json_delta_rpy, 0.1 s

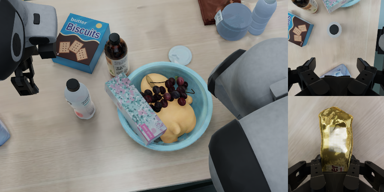R 261 -293 29, 0 1 -100, -67 -74 0, 46. L 335 255 305, 1 2 -100, -100 -2 -1, 85. Camera 1 45 944, 37 -3 -93, -9 -100 0

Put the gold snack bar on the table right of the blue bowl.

{"right": {"position": {"x": 0.7, "y": -0.2, "z": 0.2}, "grip": 0.86}}
